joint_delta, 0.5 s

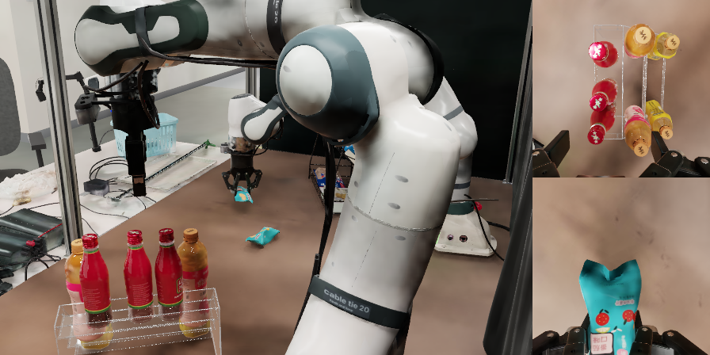R joints 8 36 -3 -100 1 136 57, 668 -462 66, 1 0 -100, -80 -60 -1, 42. L joints -6 -12 -15 -112 -2 100 -57, 461 343 414, 0 0 -100, 60 -80 0, 87. Camera -147 1107 777, 39 -85 -34, -91 -42 0

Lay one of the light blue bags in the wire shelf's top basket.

R499483501486498490492501 L500500500500500500500499
